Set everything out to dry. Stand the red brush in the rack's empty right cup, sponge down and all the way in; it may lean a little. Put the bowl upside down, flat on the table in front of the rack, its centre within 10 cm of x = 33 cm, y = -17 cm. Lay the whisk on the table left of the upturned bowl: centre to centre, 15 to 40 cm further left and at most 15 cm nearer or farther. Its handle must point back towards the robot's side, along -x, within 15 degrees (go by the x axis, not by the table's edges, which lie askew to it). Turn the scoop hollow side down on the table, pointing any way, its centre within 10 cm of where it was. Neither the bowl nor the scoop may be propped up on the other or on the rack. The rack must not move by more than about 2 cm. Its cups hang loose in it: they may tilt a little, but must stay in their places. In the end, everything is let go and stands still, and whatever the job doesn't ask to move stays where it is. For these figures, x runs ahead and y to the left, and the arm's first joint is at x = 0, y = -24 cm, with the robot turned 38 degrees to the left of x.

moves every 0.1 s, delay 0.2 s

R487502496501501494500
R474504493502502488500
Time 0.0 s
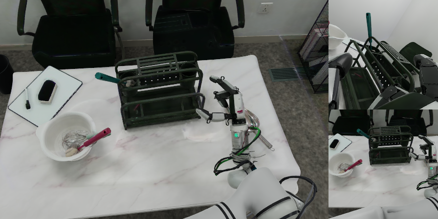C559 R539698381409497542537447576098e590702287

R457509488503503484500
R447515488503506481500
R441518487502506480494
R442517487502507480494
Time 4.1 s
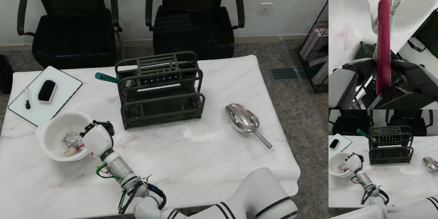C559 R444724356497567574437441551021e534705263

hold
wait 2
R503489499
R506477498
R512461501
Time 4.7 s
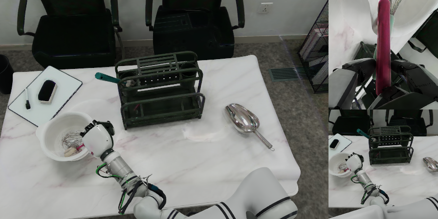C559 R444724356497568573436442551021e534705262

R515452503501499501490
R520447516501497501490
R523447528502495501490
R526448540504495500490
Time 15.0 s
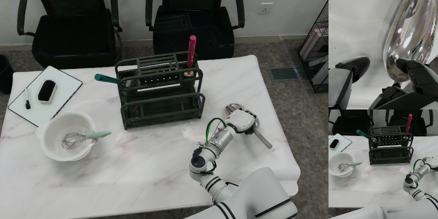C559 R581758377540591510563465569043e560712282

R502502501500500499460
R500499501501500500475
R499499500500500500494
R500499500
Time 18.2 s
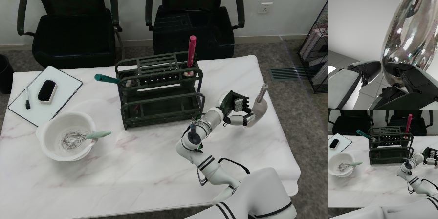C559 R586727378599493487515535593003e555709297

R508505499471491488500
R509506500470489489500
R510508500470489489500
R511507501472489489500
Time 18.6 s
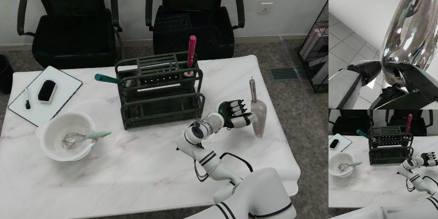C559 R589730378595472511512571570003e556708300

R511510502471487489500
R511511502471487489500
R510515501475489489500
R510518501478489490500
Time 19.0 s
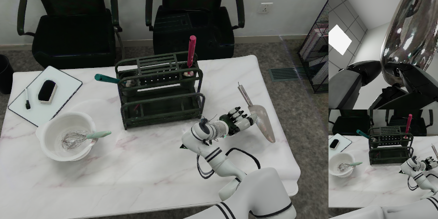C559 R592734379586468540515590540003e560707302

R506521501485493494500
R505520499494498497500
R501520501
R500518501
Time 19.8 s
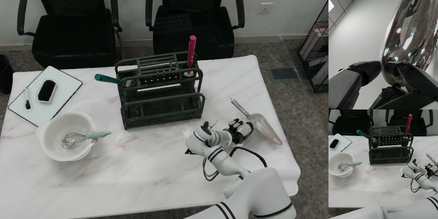C559 R595747379576471559523596517003e563707304

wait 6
R494505496497500504514
R488508493494500507509
R486510491492500511515
R487509492491500513516
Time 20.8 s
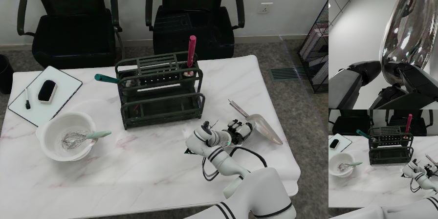C559 R592750377577478561518598512005e563707304

R491505496492501511520
R497502499494501508516
R499501501494501510524
R500501501492501511521
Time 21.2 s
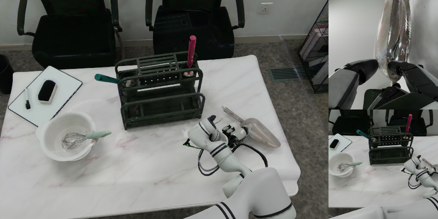C559 R587755375578500562501600499018e563706306

R503497504494501510525
R504496504495501508519
R506495505493501509527
R506495505492501511523
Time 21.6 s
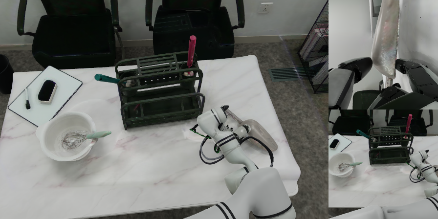C559 R587756375577519561485598488039e566703311

R508493506493502509526
R507494505494502507520
R505494504493501508527
R504494504493501510522
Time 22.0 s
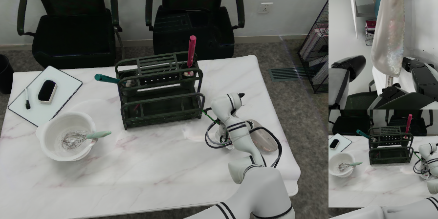C559 R587756376573535558473594477059e568698317

R503494502493501510525
R501495500493501509519
R493497494494501506517
R486497489496501505512
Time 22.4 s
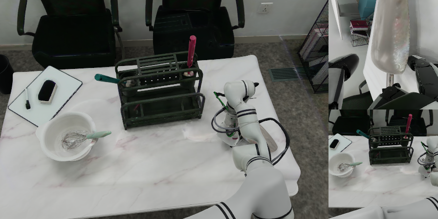C559 R587755377566553553459585466084e570692323

R483499487498500503509
R485499488499500501507
R491500493499499500505e503503496
R497500498500499500505e505499499
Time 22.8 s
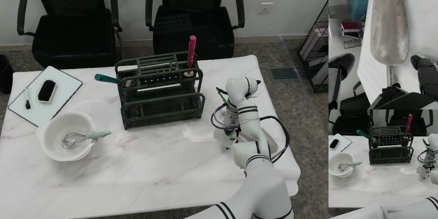C559 R581754372564558550454581464091e570691324

R504498501501500498505
R503499501
R502499501
hold
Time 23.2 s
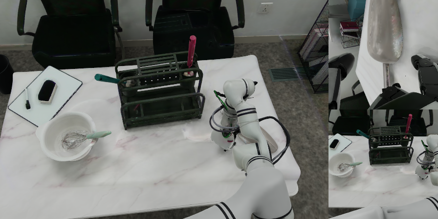C559 R580754371564558550454581464092e570692324

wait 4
R500487500
R500475500
R496474519505496501500
R491479536510492501500
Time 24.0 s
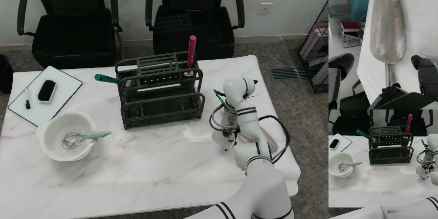C559 R581749371564558550455582463092e571691324

R478491541516486499500e509500497
R468501540520480497500e512512485
R460505525520475494495
R455504511520474493495
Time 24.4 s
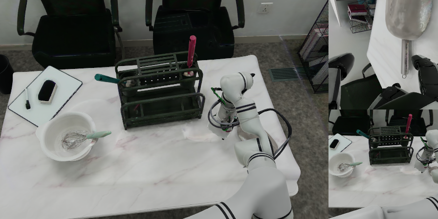C559 R572745386552545573462588472092e572691323

R446503498518473493492
R446500490517473492493
R443498484516473492491e512511475
R443497480515473492493e512507480
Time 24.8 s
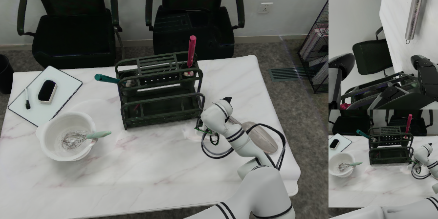C559 R553744388524516596481597489087e575699313

R444495479514473491491
R445494477514474491493
R443495474513474490492
R444496472511475489494
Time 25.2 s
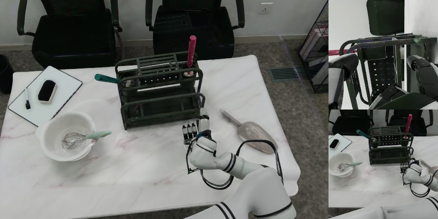C559 R531740381488491599495600508078e577703305

R445495472510476489492e492503500
R445493473511476488494e490502503
R446490475511476486491
R448489475510477486493
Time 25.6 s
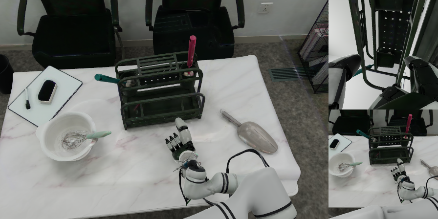C559 R512738371456481588505597524071e575704303

R448488476509478485490
R449487478508479483493e473506498
R450484481507481480489e464506498
R453484482506484479492
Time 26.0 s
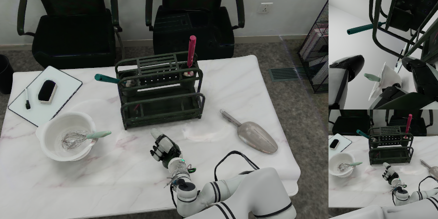C559 R487732359421486559518588544059e564705305

R453483486505486476495
R453482490504487474500
R455484499503491477500e436484501
R458488505502494479500e441481494
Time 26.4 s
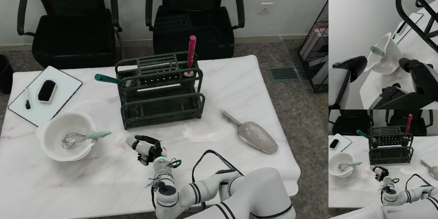C559 R471729352409511541534576555052e548705306

R469497507500499488500
R477500508501500496500
R489503505
R497501501e496501494
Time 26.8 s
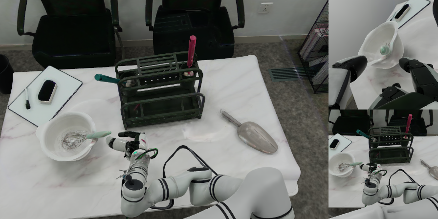C559 R456726353411532534546564561052e528699305

Re499502494
R499502498
R499501499
hold
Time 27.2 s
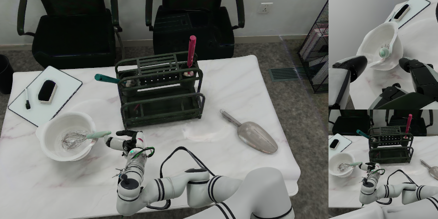C559 R455726354412532534547563561052e526698304

hold
hold
R491503504
R482507507
R476508509
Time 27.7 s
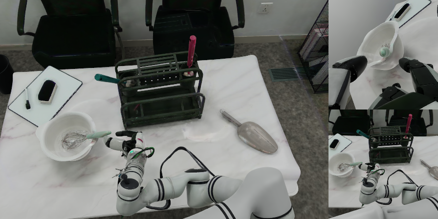C559 R454727354412532534547564561052e525697303

R476508510
R480506509
R485505506
R492503503500501499460
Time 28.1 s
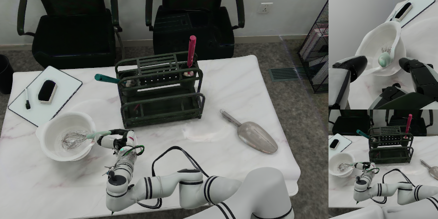C559 R444730357412532534547564561052e520695302

R497501501499500499460
R499500500499500500463
R500499501500500501480e500502497
R500499501501500500483
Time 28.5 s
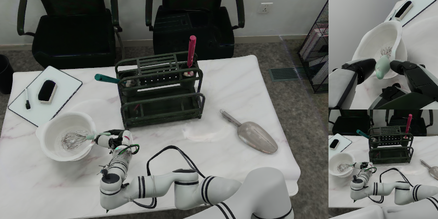C559 R442731358412533534547564561021e517693301

R500500499500500500483
R500500499500500500483
hold
hold
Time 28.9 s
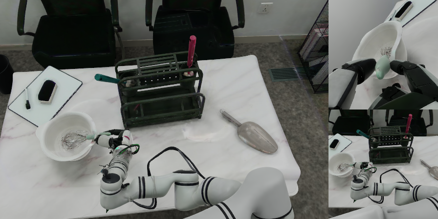C559 R442731358412533534547564561021e517693301

hold
hold
hold
hold
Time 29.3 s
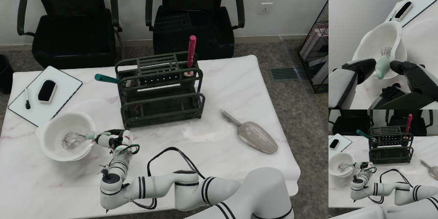C559 R443731358412533534547564561021e518693301

R503488499
R506476498
R510464498495503507490
R512460498489505512490
R509472500482507519490
R505486502477509525490
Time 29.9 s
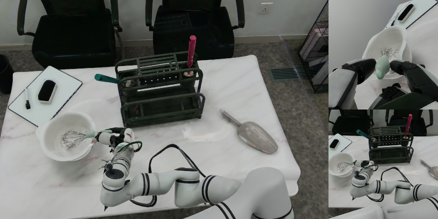C559 R446719356411530534544572554021e518693303

R505499502475511526490
R505505502475511526490
R505511500475510526490e521516497
R506513500476511526490e525518495
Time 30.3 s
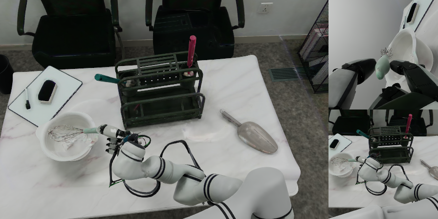C559 R447717356408513538523595523021e521695304

R509516499476511525490
R510518497475511526490
R515520494475512526490
R519521491476512525490
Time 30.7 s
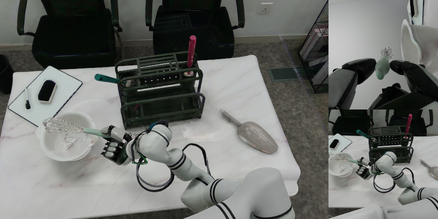C559 R448722354413496549487598485021e530702300

R525524484476512524490e535519463
R530526480475513523490e538515459
R537528474476513520490
R541529468477513518490
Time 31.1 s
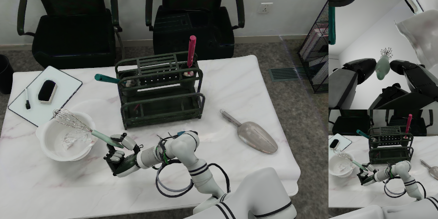C559 R455728349426487565449575457021e542709286

R541530460476513516490
R540532457476514513490e533490443
R531533454474514511490e526485448
R524537452473513509490
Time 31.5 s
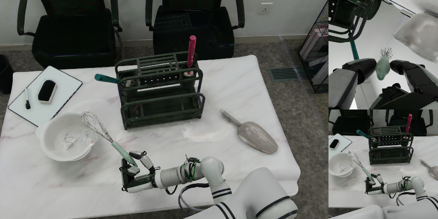C559 R472738334444496583422537449021e554709263

R512540457474511508490
R502541463475510507490
R499537478484507504490
R498531489492503502490e502503505
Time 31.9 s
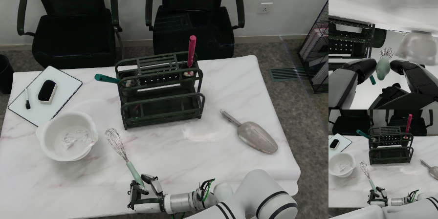C559 R478751319456518588413513453021e559704249

R499524498496501501490e505505510
R500519500
R500510501
R500504501
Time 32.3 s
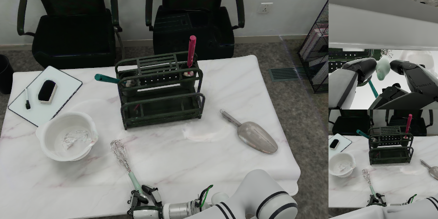C559 R478764315459527587411506456021e558704249

hold
hold
hold
hold
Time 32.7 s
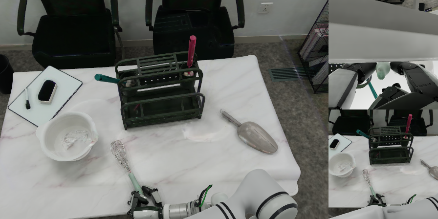C559 R478765315459527587411506456021e558705250

R495499498500505500490
R489499495500508500490
R487499492499508501490
R490500493500506501490
R495500495499504500524
R497500497499501500524
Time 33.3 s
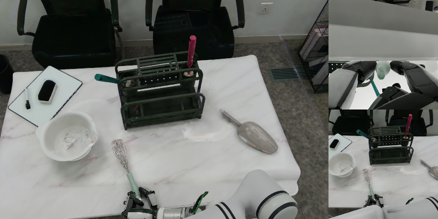C559 R474765314468526591406506465021e553702245

R499499499500500500517
R499500500500500500511
R499500499500500500508
R499500499500500500506
